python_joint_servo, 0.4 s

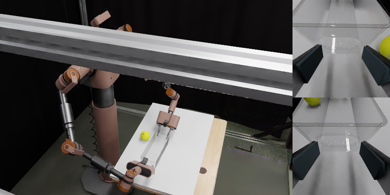R joints 135 -50 -122 -44 101 93 -99, 481 -404 59, 1 79 -61, 100 -5 -6, 63. L joints -125 -100 145 -55 -68 52 60, 491 -115 52, -8 -79 -61, -100 5 6, 61. Camera 865 -1476 1328, -28 78 -56, 94 34 0
right.servo_j([2.347, -0.871, -2.128, -0.772, 1.769, 1.616, -1.726])
right.gripper.move(0.063)
left.servo_j([-2.182, -1.752, 2.528, -0.953, -1.191, 0.916, 1.047])
left.gripper.move(0.061)

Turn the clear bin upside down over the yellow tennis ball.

right.servo_j([2.438, -0.909, -2.133, -0.668, 1.825, 1.816, -1.512])
right.gripper.move(0.062)
left.servo_j([-2.242, -1.738, 2.447, -0.902, -1.429, 1.070, 1.001])
